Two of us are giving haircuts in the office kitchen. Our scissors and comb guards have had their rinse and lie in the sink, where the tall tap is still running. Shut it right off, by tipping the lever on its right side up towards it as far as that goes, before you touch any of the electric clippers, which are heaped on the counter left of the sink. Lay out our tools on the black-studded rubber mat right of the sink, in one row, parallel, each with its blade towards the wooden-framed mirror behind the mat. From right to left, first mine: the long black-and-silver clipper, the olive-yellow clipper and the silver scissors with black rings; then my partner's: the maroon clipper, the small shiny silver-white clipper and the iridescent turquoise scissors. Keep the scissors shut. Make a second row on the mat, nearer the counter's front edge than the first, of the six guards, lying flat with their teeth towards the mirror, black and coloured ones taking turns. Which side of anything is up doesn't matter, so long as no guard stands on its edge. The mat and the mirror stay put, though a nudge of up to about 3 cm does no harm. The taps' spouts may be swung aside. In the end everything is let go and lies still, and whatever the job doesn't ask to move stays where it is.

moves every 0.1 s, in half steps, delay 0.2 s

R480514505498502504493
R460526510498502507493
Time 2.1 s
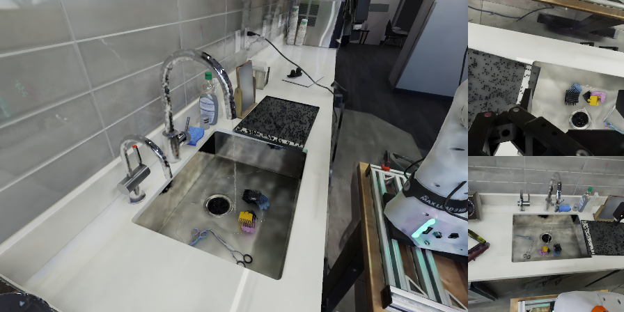C537 R581528421514599498480500402088e658466342

R436542517498504513481
R420554521497506517486
R413560522495508518489
R410560522494508520485
R410558522494510520486
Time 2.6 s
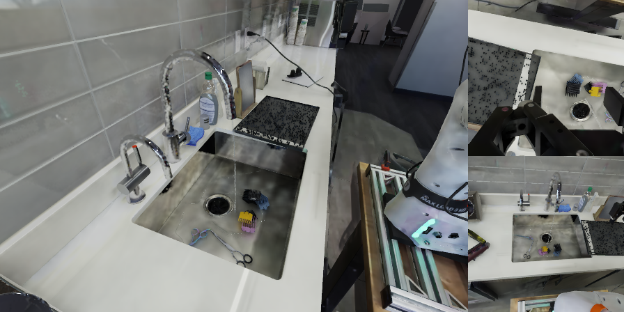C537 R573533424509600498480500402067e655464344

R409556521494510520489
R432540515494508514500
R432540515494508514486
R427542517495508515486
R417546521495508518486
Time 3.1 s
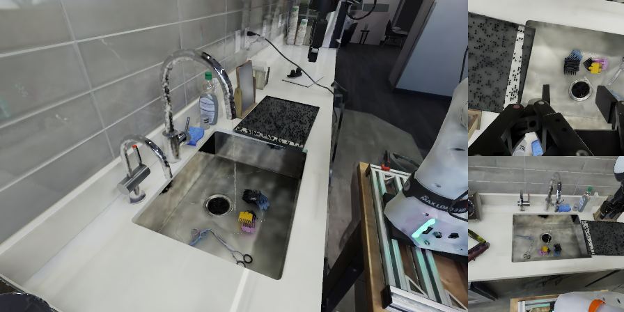C537 R559544427500600494476495403053e646462350

R433538517497506514495
R432540518497506514487
R426542521495506515487
R417546524495506518490
R434536521495504515500
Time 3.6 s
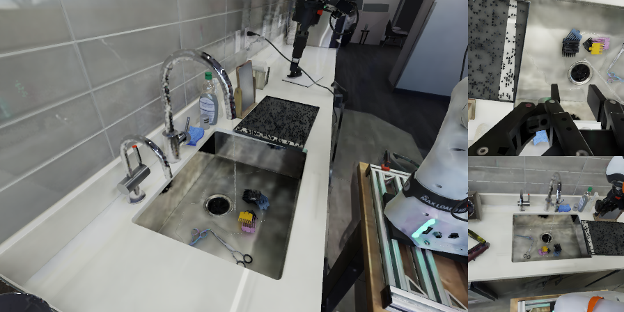C537 R547551430491599493473491404031e639461354

R432538524497502514489
R426538527495502515489
R414542529495502518492
R432534527497502514500
R430538531497502514493
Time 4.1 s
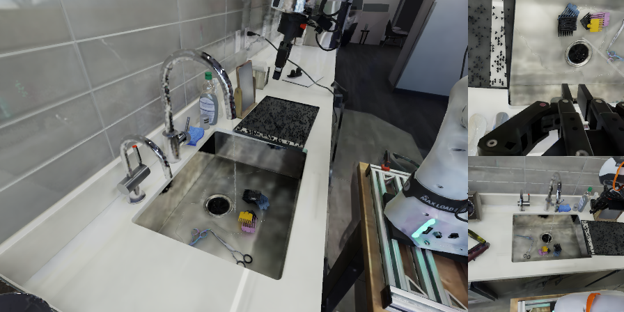C537 R534560433481598490470485406014e629461359

R424540531497502514493
R416544534497502517495
R431534530498500513500
R430538531498500513495
R423540532498502516495
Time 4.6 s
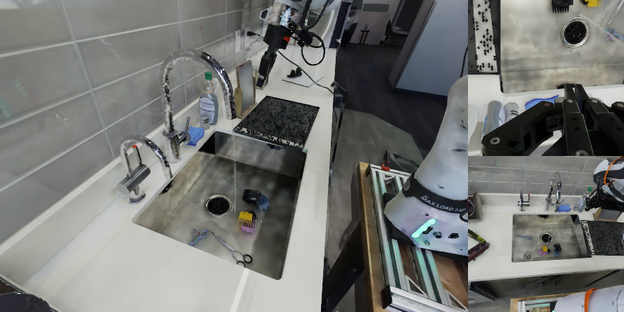C537 R523567435473596488468480407007e619462363

R414544535497502517495
R431536530498502513500
R427540531500502511500
R420542532500502514500
R409546532500502517498
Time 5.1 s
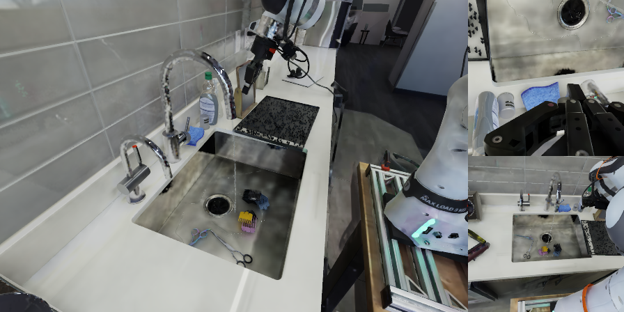C537 R512575439466593486467474409002e607466367

R427536528500500514498
R427540531500500514498
R423542535498502516498
R414546538498504518498
R433538534500502514498
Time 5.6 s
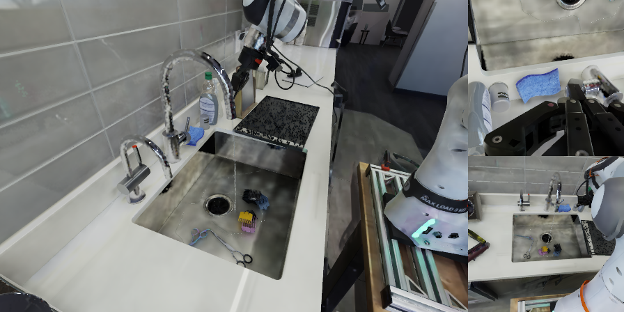C537 R500582441459590484468470410002e596471371

R430542534500502514498
R423544532498502516498
R413548533497502517498
R409558532498502516498
R407564528500502514498
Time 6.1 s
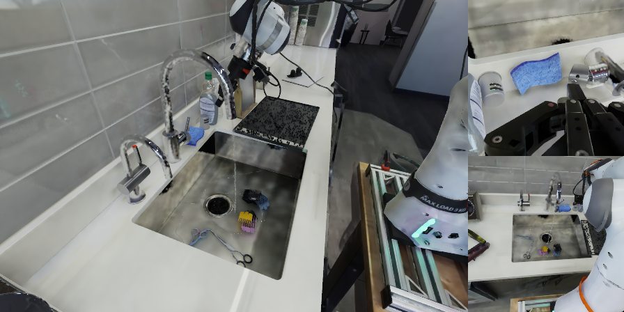C537 R488590444451586483468464412002e587478376

R413562525500502514498
R419562517501502513498
R428556514501502510498
R436550511503500509498
R447538512503500509498
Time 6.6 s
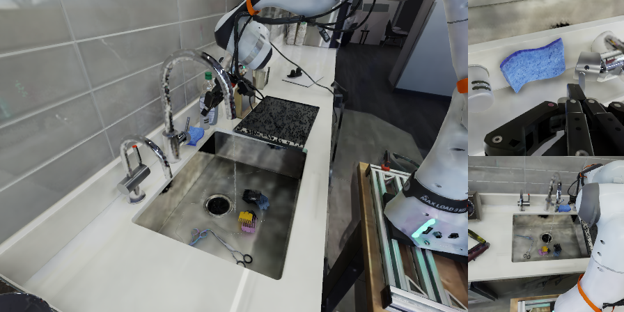C537 R475601446446582482468460414002e578488381

R455530510503500509498
R463524511501500507498
R467520509503500506498
R472518508503500506498
R473516506503500506498
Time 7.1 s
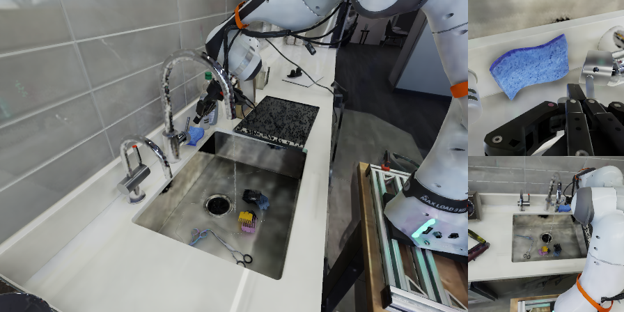C537 R468608445445581481469459414002e573495383

R476516507
R476514507
R476514507
R480510508
R484506510
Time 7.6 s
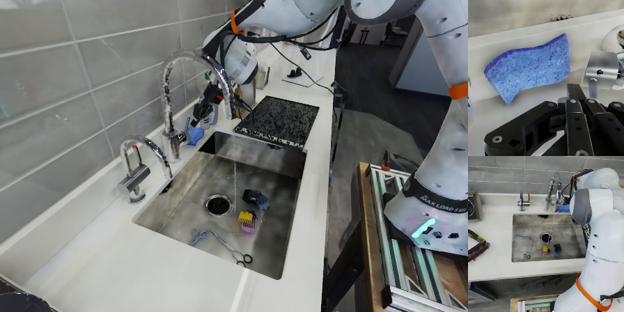C537 R466611444445581481469459414002e571497384

R487502510
R488500511
R491500508
R494500506
R497502503
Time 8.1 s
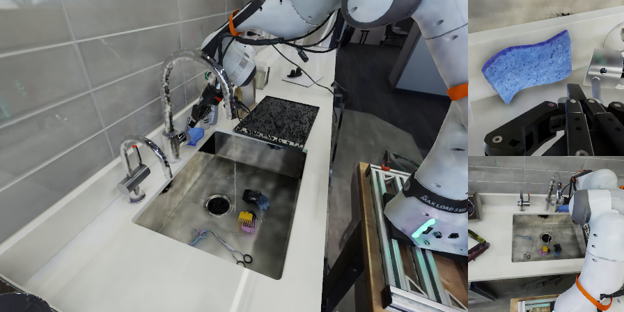C537 R464612445443580482469459414002e570499384

hold
hold
hold
hold
hold
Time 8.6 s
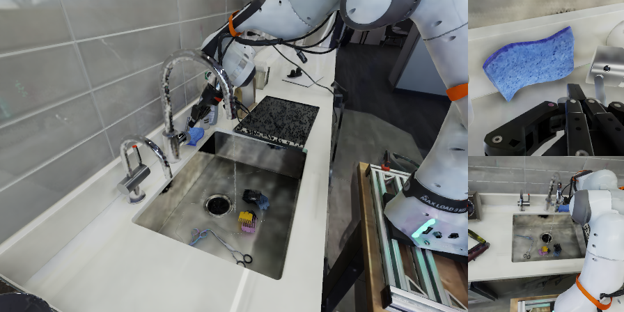C537 R463613445443580482470459414002e570499385

R500488497
R497480494
R497472491
R499468487
R502466482
R503466477
R503466475500498497498
R505468470502496496498
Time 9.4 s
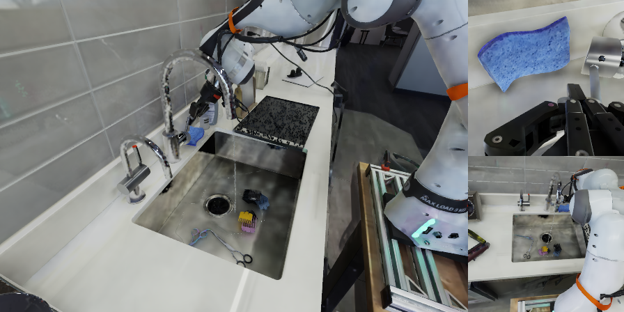C537 R461609446441579483471460413002e570499385

R506468466504492496498
R506468463509488497498
R508470462509486497498
R509472461510484499498
R511476462509484497498
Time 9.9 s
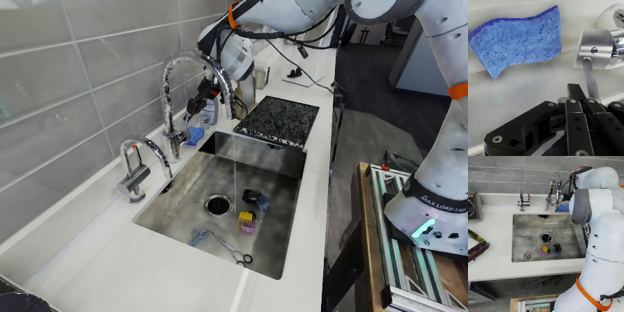C537 R459606444441579483474462411002e571497383

R514478462509484497498
R514480462507486496498
R514482462507488496498
R514484462504492496498
R515484461502494496498
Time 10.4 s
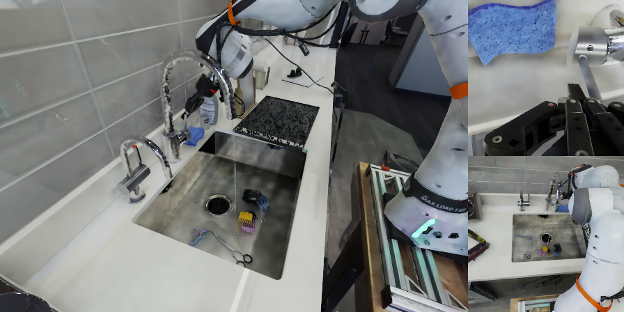C537 R458603442441579483481466408002e571496382

R518488464502494496498
R519490468500496494498
R520492469500496494498
R522494471500496494498
R522494471500496494498
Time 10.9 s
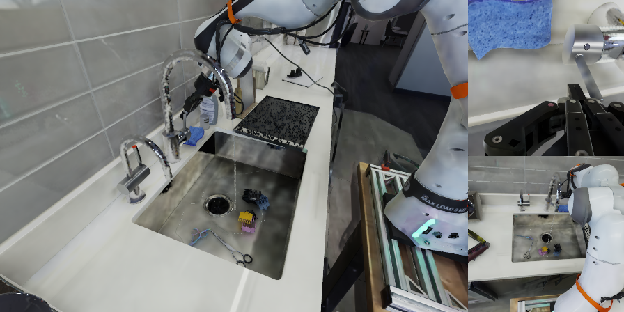C537 R457602441441579484483468407002e571495381

R522494471500496494498
R520494472499496496498
R519498479
R514504486
R507504487
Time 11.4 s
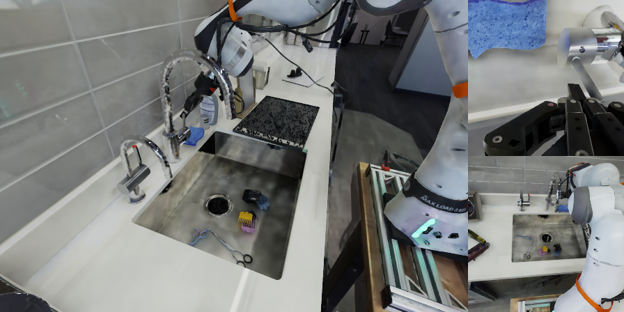C537 R459600439442580484484469406002e572493380

R500504492
R494502494
R492502494
R492502494
R492502494
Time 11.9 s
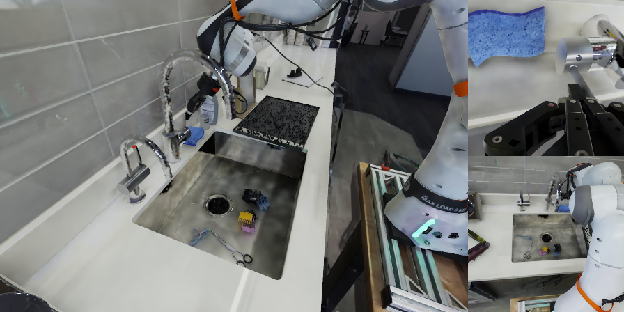C537 R461601438443580483484469406002e574491380

R492502494
R492502494
R492502494
R492502494
R492502494
R511496512
R530490529
R560486525500496497498
R586480526503494494498
R604476525506492494498
R586476526506496497498
R587476522509494497498
R593478519509494497498
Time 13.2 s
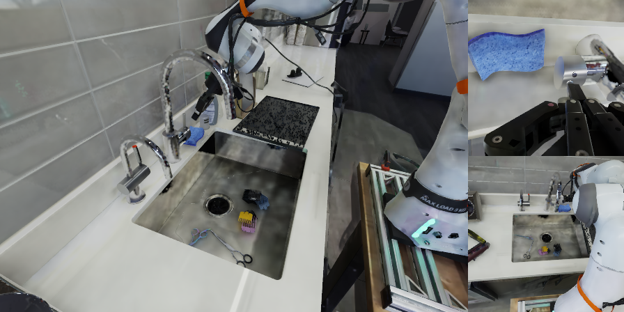C537 R470600437446582480487468406002e577487379

R603480515509492495498
R589480518507494496498
R592478518507494496514
R596476516510492496505
R604476516510492496500
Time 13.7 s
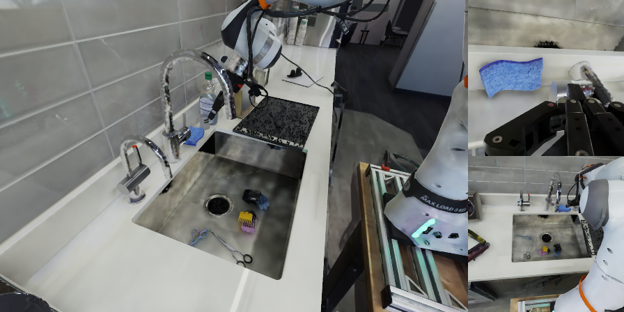C537 R485598435450584478491470405004e585480377

R587476519509494497493
R587478510511492497500
R588480505513490496500
R595484498514486495500
R578484506514490497514
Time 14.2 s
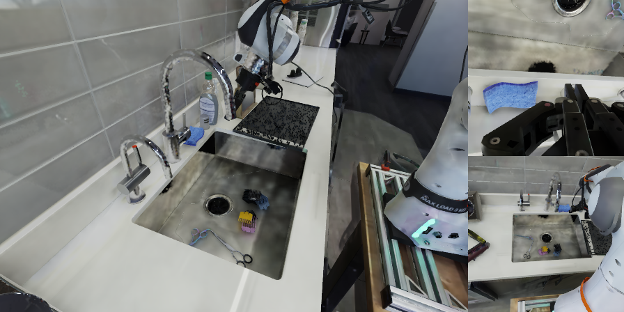C537 R502596431456587477497473404007e594473373

R571488496518488499507
R567494486521486499500
R567500475526482498495
R553498483524486499500
R537502475525486501500
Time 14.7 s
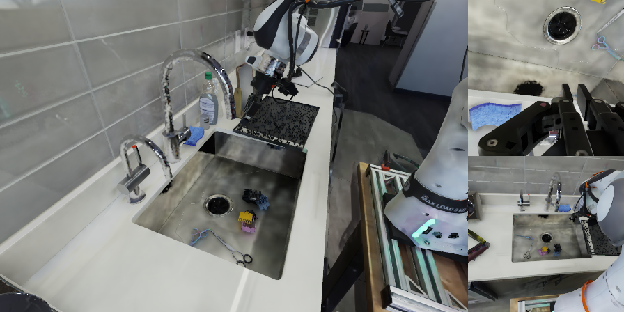C537 R514597424462589476506477403013e602468369

R528506468527484502500
R521512458528480501500
R515508472525484501500
R508508470525482501506
R499510470527482502506
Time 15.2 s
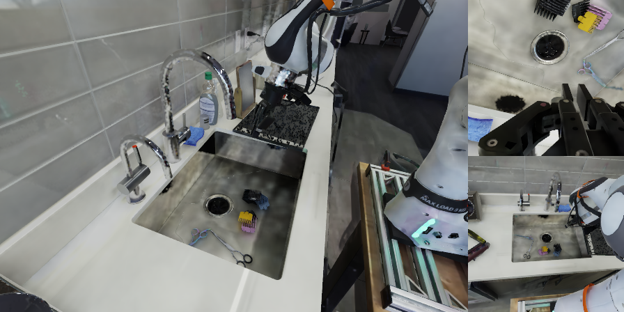C537 R522601410468593480519486403013e608465364

R494514462530480502505
R491510473525484503500
R488512470525484503500
R485514470524482502500
R482518461527480502500
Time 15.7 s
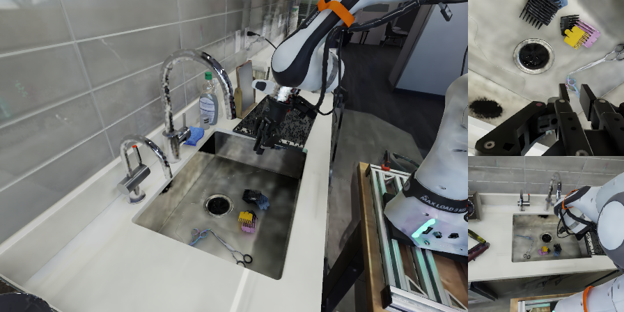C537 R524607396473595486532496406020e609464360

R481512474523486503500
R472518471521486502507
R465524470520486500507
R457532464520484500505
R455528474517488500500
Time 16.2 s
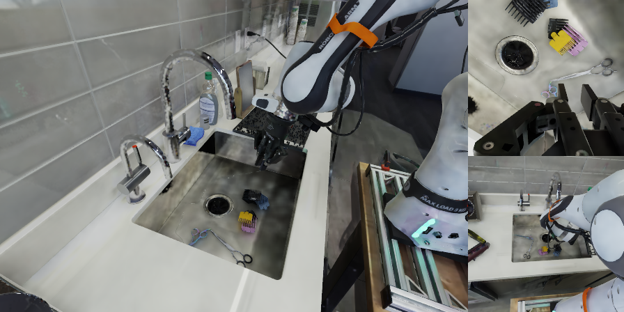C537 R525612383477597492547504412025e607464357

R445536475514488500505
R437540475513486502505
R424546470511484500500
R424538481510490502500
R410542484506490503505
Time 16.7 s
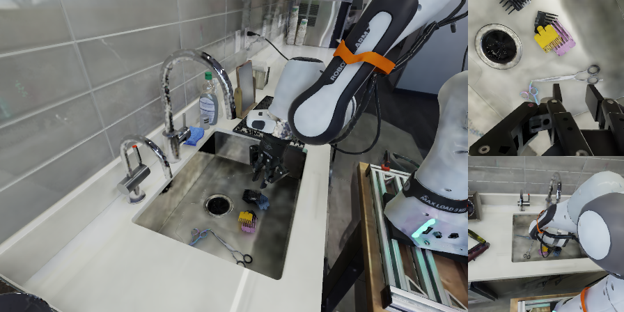C537 R524618371482598496560507420032e601466354

R400546491503490503505
R388552490503488503500
R398546498503490503500
R394552502497490503505
R387554503493490501505
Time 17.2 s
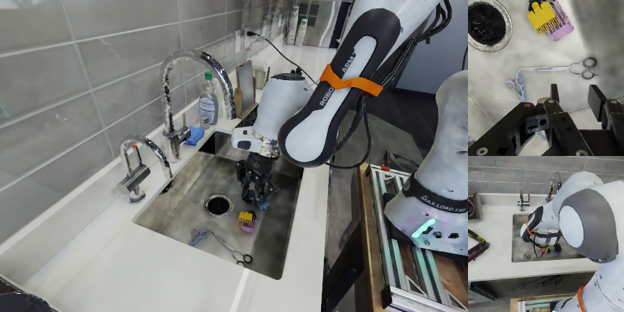C537 R516625363485599495569507428037e590471353

R377556504490488501500
R389548515491492503500
R385550522490492504500
R382552524487494504500
R375552526484494504500
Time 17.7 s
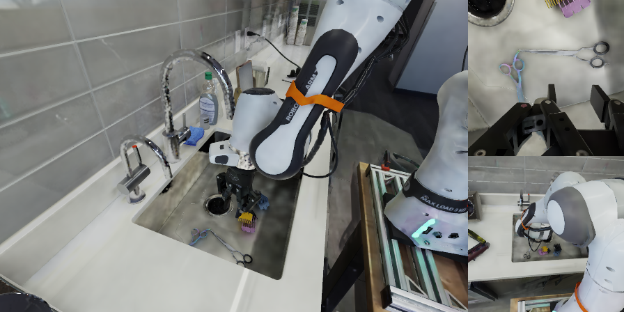C537 R504633358488599490575502434042e579479355

R386546529487496504500
R393544530487498504508
R402540530489498505508
R409536529489498505506
R416532531490500507500
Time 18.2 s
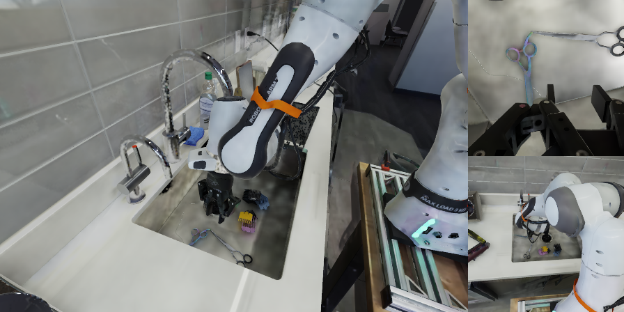C537 R491640357491598482578496438047e570488360

R423528532491500505500
R430524531494502506500
R436520531494502506500
R438520531496502507500
R441518531496502507500
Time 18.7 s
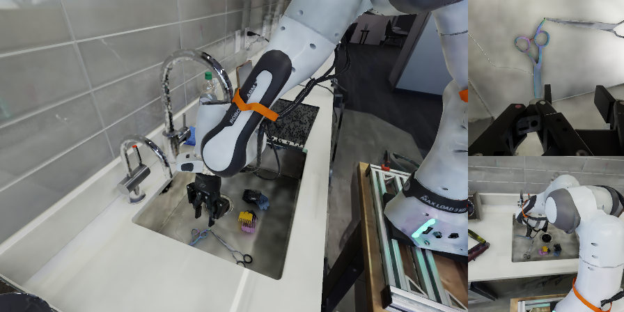C537 R484643357492597477580493440050e565494363

R443520533494502506500
R447518534496502504500
R453514534497502506500
R458512534498504507500
R462510533498504507500
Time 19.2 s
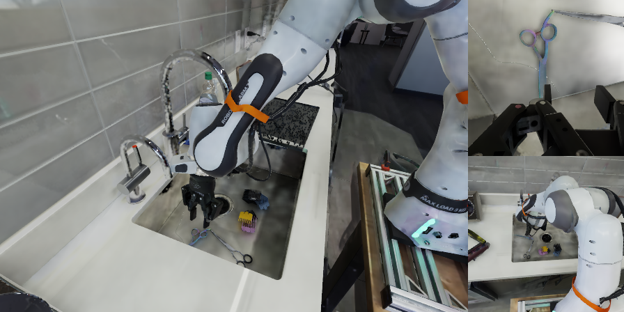C537 R481645357492596474580491441050e563497364

R464508532498504507500
R462508533498504507500
R467508532500504506500
R474508522
R484504510
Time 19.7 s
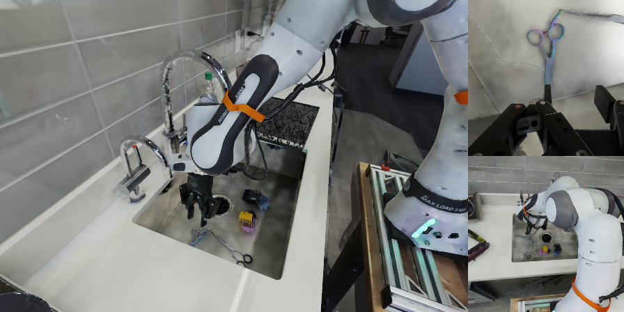C537 R478646359491596474580492441050e563499365

R493502498
R497498494
R502496496
R503496500
R504498502
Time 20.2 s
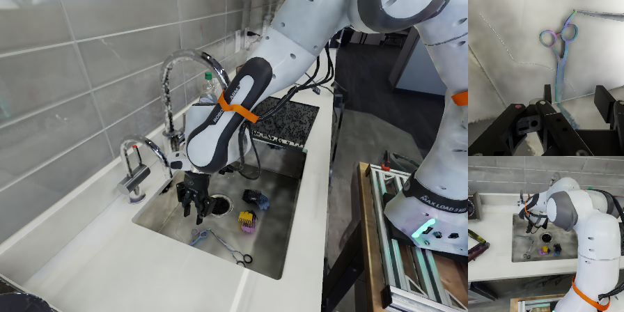C537 R475647361489596473580492440050e562501367

R504498502
R504498502
R504498502
R504498502
R506498500
R506498500
R500522492501500501493
R493546484500498503493
R486572471501498504486
R480590461503498509491
R477576467501498507494
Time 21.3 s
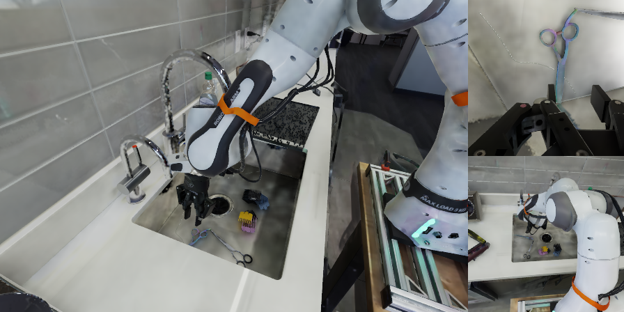C537 R475649360488596474580494440042e561502366

R471574467501498507495
R467566471503498506494
R465556475503500506500
R469554480
R473550487
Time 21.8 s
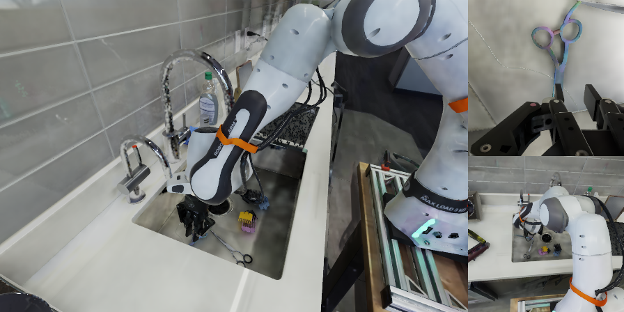C537 R474661354486596477581498441029e556511364

R475546494
R477540500
R479536501
R480534500
R482530498
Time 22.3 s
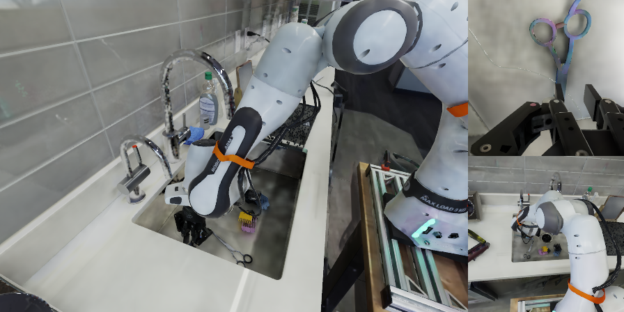C537 R472667351485596478581499442029e554517363

R482528498
R482524498
R482524498
R484522498
R486520500
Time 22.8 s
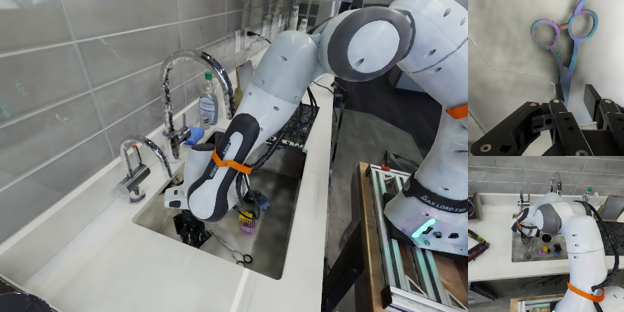C537 R472670351485596478581500442029e553520363

R487518501
R487516501
R487514501
R487514501
R489512500
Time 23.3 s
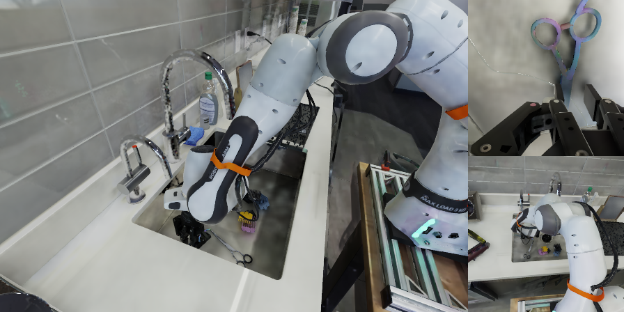C537 R471671350484596478581500442029e552521363

R493510501
R497508500
R503508500
R500500500
hold
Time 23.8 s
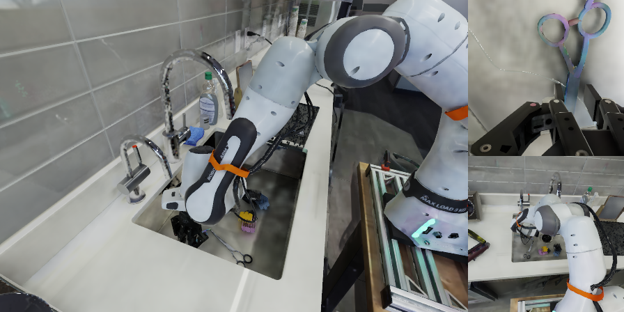C537 R469672350483596478581500441028e552522362

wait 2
R504500499
R506500500
R506502500
R506504500
R506504500500500500472
R506504500500500500472
R506504500500500500476
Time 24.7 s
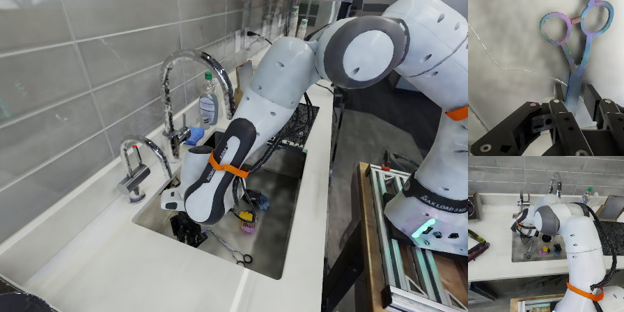C537 R469672351483596478580500441027e552522362

R506504497500500500486
R506504497500500500488
R506504497500500500488
R506504497500500500488
R506504497
R506504497
R506504497
R506504497
R510486499499498499490
R513470499
R535446508502500496490
R556424518502502496490
R576422533504506496490
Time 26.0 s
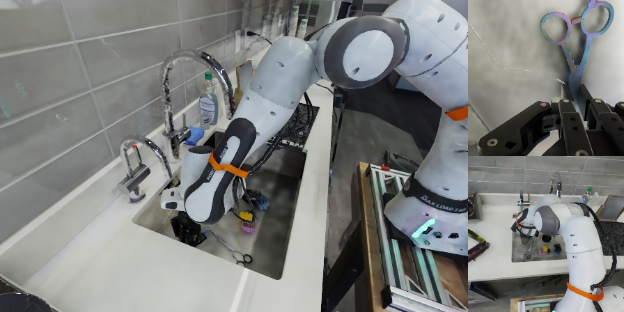C537 R469672351483596478580500441013e552521362

R585426546506508497490
R592436553506510497490
R596438552504514496490
R594434549504516496490
R588430543504518496490
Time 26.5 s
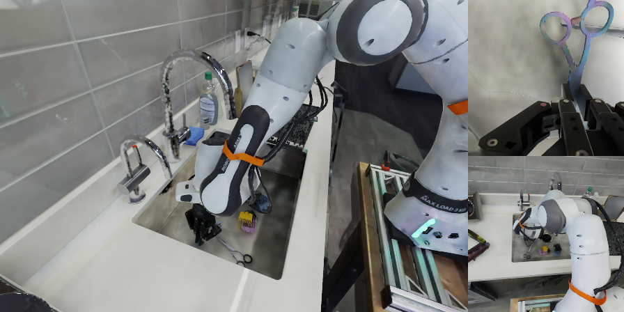C537 R482667356487597481579499438013e556512364

R587402542504524496490
R587376542504530496490
R574346537504536493490
R552368525503528497490
R545356515502530496490
